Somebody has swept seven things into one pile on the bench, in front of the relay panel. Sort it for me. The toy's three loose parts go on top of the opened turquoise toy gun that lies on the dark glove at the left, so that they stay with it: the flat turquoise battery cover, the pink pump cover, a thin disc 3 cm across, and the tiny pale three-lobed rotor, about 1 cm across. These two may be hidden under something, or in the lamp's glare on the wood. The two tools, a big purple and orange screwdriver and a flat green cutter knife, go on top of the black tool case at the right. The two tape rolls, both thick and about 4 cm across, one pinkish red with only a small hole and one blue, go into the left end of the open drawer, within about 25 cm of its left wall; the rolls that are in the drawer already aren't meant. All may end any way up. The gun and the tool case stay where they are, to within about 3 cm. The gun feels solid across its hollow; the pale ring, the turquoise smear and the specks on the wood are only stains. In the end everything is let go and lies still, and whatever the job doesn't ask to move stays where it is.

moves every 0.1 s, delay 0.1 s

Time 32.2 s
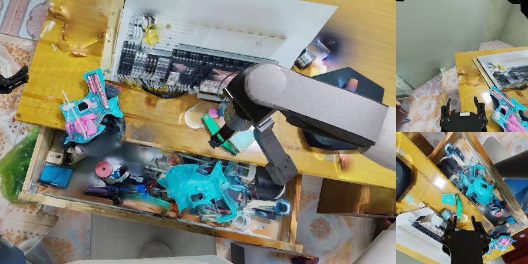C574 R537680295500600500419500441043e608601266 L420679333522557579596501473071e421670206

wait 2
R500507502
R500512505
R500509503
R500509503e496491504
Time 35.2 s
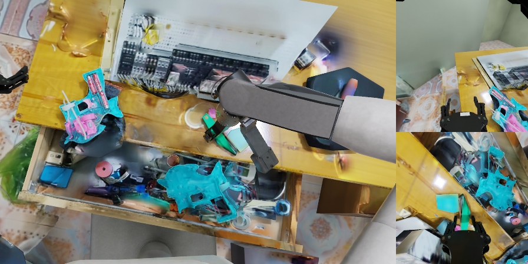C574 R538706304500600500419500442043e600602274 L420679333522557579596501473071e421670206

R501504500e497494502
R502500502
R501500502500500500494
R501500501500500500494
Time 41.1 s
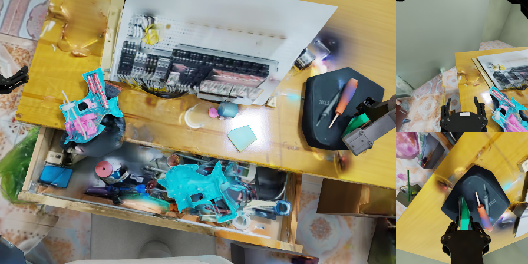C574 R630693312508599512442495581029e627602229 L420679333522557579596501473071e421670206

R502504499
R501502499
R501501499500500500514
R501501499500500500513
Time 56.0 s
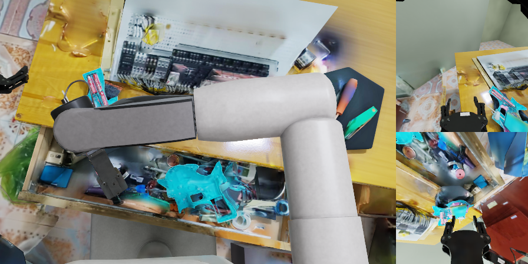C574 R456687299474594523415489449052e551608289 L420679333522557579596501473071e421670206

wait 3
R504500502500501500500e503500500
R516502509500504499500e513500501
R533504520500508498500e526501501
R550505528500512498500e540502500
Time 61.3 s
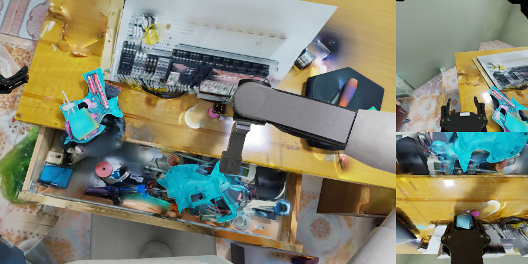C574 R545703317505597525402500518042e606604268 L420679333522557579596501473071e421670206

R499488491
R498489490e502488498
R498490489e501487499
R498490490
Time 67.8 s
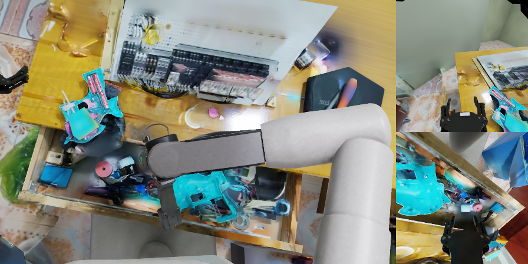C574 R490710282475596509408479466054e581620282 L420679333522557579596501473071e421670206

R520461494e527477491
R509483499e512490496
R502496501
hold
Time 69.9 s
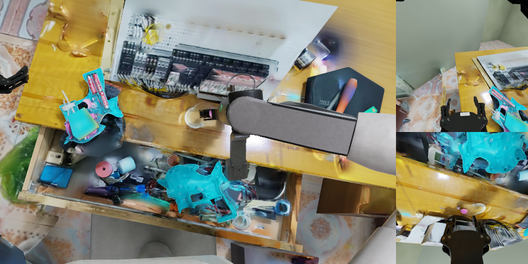C574 R536699315497595531401500489048e606602269 L420679333522557579596501473071e421670206

hold
hold
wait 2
R499506502
R499512504
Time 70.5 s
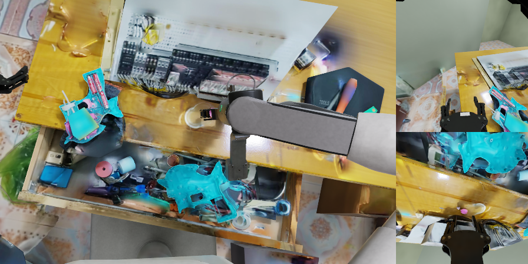C574 R536699315497595531401500489046e606602269 L420679333522557579596501473071e421670206

R501511503
R501511502
R500514504
R500512502
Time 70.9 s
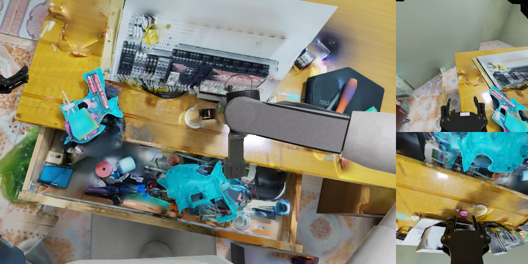C574 R536703317496595531401500489046e604603270 L420679333522557579596501473071e421670206

R500509501
R500507502
R501507502
R501506502
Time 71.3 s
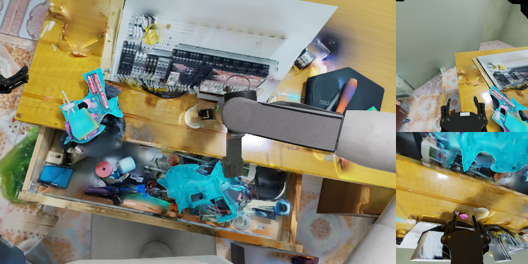C574 R536706318496595531401500489046e603605271 L420679333522557579596501473071e421670206

R501504501500500500494
R500503500500500500494
R501502500500500500488
R501502500500500500488
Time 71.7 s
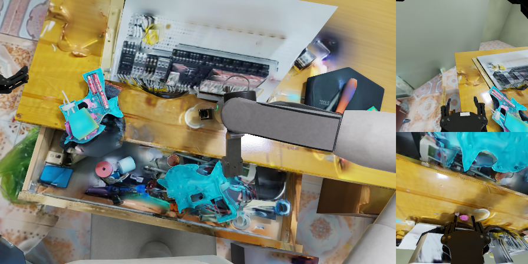C574 R536707318496595531401500488039e603605271 L420679333522557579596501473071e421670206

R501502500499501500488
R501502500499501500488
R500501500500500500488
R500500500500500500488
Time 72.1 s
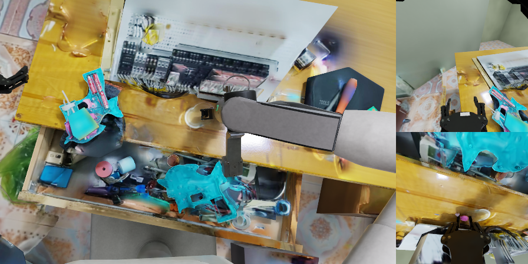C574 R536708318496595531401500489025e603605271 L420679333522557579596501473071e421670206

R500500500500500500494
R500500500500500500494
R500495497500500500494
R500489495500500500504
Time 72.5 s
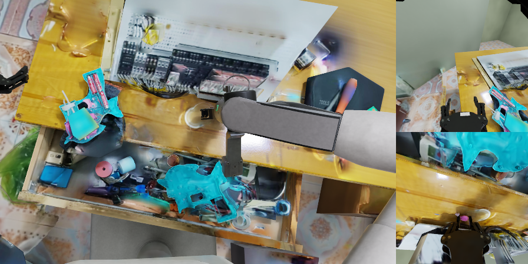C574 R536707318497595531401500489025e603605271 L420679333522557579596501473071e421670206

R499486494
R499486493
R499487491
R499488491
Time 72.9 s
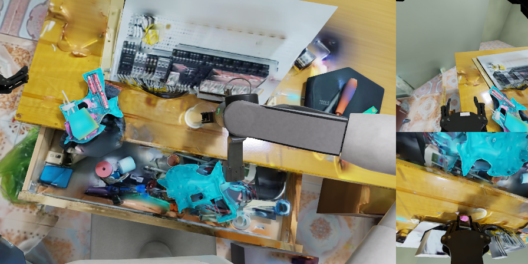C574 R536703314497595530401500489025e605604270 L420679333522557579596501473071e421670206

R499488491
R499488490
R499492495
R499496499
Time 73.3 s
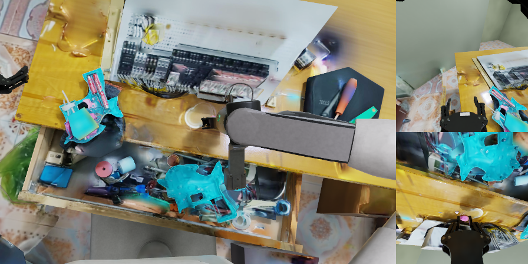C574 R535700310497595530401500489025e606602268 L420679333522557579596501473071e421670206

R500498501
R500498501
R500498502
R500498502
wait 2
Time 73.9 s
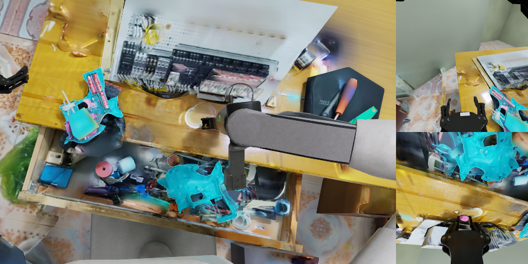C574 R535699310496595531401500489025e606602269 L420679333522557579596501473071e421670206

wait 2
R494500502e496499504
R475498507500500503500e485498513
R450496515500500507500e469497524
R428492518500499511500e455495531
R411488517500498513500e444494532
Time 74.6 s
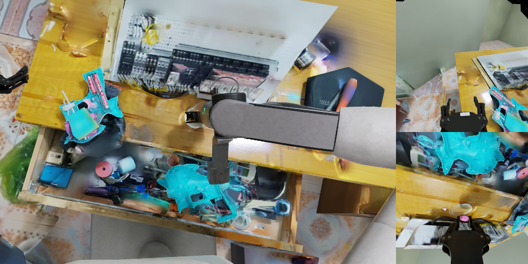C574 R521698314489595530401492490025e598601275 L420679333522557579596501473071e421670206

R401485512501499513500e436495529
R399483504501499513500e434496523
R407483495500498512500e439496515
R426485493499499510500e451496509
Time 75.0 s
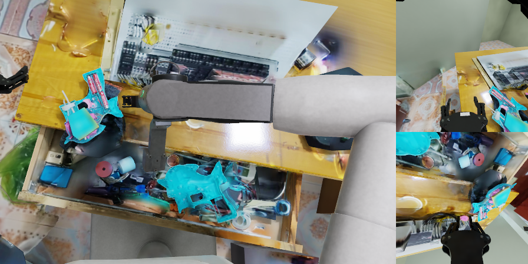C574 R483692319471591530404473490025e575599286 L420679333522557579596501473071e421670206

R454490495500499506500e469498504
R482496499e487500501
R496500500
hold
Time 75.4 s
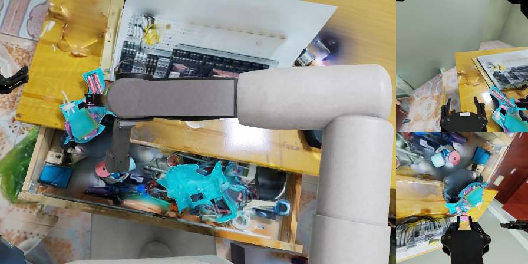C574 R467688317464589530407466489025e564598288 L420679333522557579596501473071e421670206

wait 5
R500506500
R500511500
R500510499
R500509499
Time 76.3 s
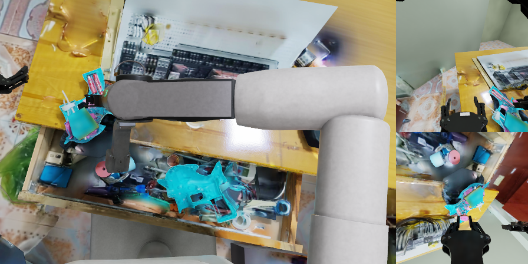C574 R466691318464588530407466489025e563600288 L420679333522557579596501473071e421670206

R500510500
R501511499
R501509499
R501507499
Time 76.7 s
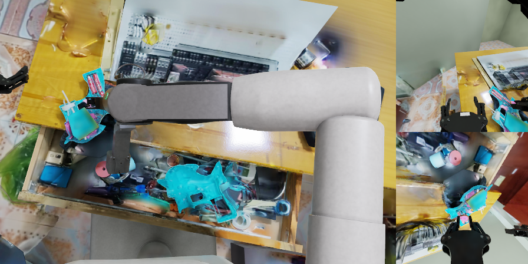C574 R466694318464588530407466489025e562601289 L420679333522557579596501473071e421670206

R501504500
hold
R500501500500500500514
R500501500500500500513
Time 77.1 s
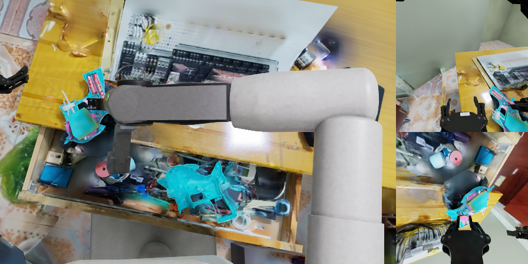C574 R466696318464588530407466489027e562602289 L420679333522557579596501473071e421670206

R500501500500500500509
hold
hold
hold
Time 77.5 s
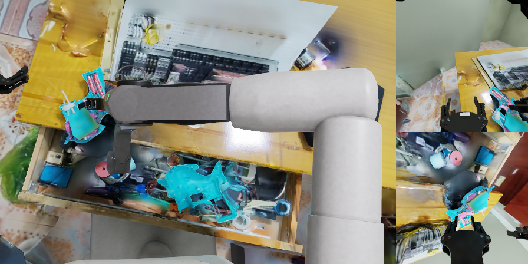C574 R466696317464588530407466489038e562602289 L420679333522557579596501473071e421670206

hold
R500494500
R500488500
R500486500
R500486500500500500494
R500485500500500500494
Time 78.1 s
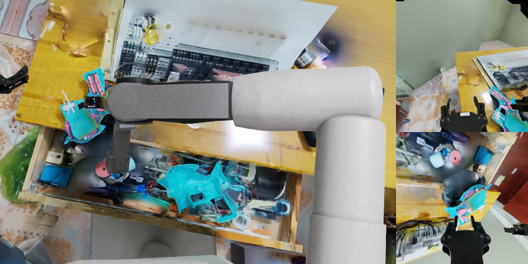C574 R466692318464588530407466489037e563601289 L420679333522557579596501473071e421670206

R500487500500499500488
R501493500500500500491
R501497500500500500495e503503500
R500498499
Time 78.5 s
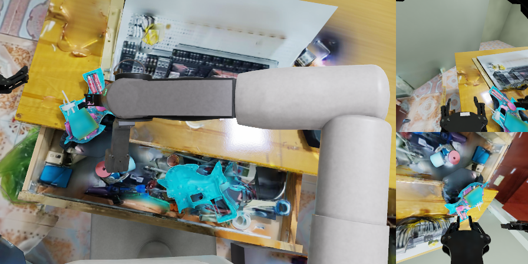C574 R466689318464588530407466489024e563599288 L420679333522557579596501473071e421670206

hold
hold
hold
R509501502499501499500e506501499
R533506506497505496500e519502498
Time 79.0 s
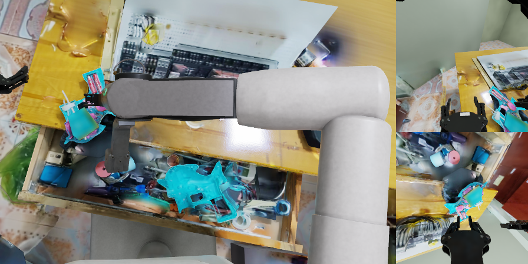C574 R467689318464589530407466489024e566600288 L420679333522557579596501473071e421670206

R563513510494510492500e536504495
R587518509492514489500e550506489
R602519503490516487500e558507483
R606518492488516487500e560507476
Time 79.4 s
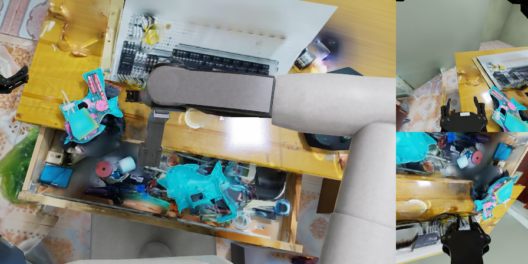C574 R495694320481595525403478506024e580601284 L420679333522557579596501473071e421670206

R601514483489516489500e558507471
R588511477490514490500e550506470
R567508477491510492500e537505474
R540505484494506496500e522503483
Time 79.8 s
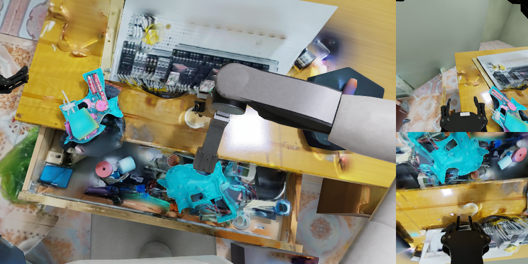C574 R534699312500599512404497528024e600603274 L420679333522557579596501473071e421670206

R515502493498503499500e510501492
R503500498
R500500499
hold
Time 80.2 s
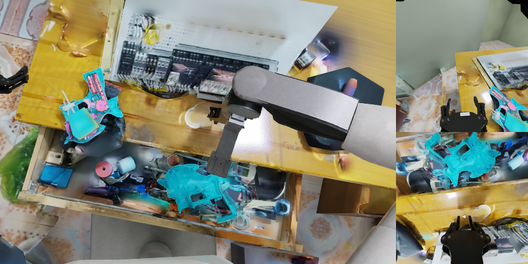C574 R540700309503600509405500532024e605604270 L420679333522557579596501473071e421670206

hold
R501503504
R502506509
R502508513
R502509512e491493507
R502512508e491492507
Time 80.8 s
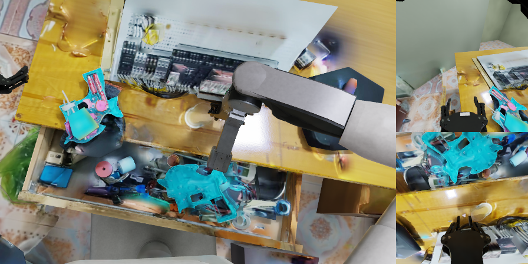C574 R541702312502600508405500532024e604605271 L420679333522557579596501473071e421670206

R502511507
R501510504
R500509502
R501507501
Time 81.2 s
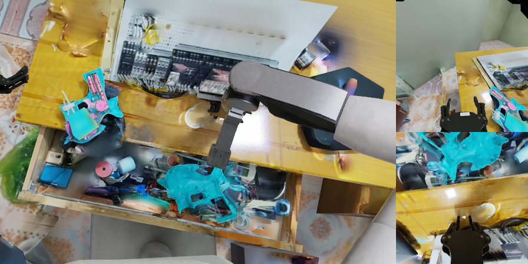C574 R541707314503600509405500532024e601603273 L420679333522557579596501473071e421670206

R500505501e496495503
R500503501500500500494e495494503
R501502501500500500494
R502502501500500500488
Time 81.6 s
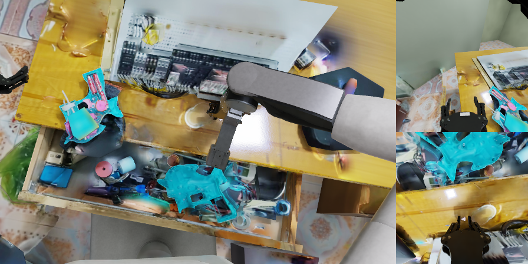C574 R541708314502600508405500532020e600603274 L420679333522557579596501473071e421670206

R502502501500500499490
R501501501500500499491
R500501501500500500493
R501501501500500500494
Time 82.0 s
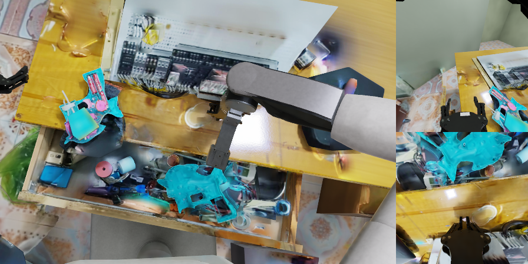C574 R541709314503600508405500532010e600603274 L420679333522557579596501473071e421670206

R501501501500500500495
R501501500500500500504
R500495500
R500489499
